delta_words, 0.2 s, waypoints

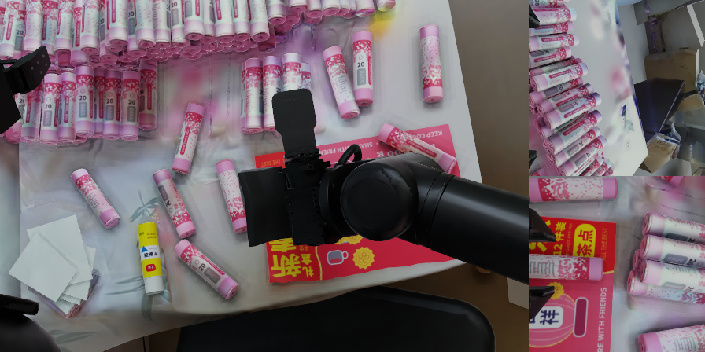R -170 800 171, -25 94 24, 96 21 16, 42. L -508 593 355, 27 58 77, 95 0 -33, 105. Camera 852, -26 94 23, 96 27 0

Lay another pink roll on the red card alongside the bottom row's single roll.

R right 3 up 1 away 15 tipaway 4 ccw 5 tipleft 2 close 1
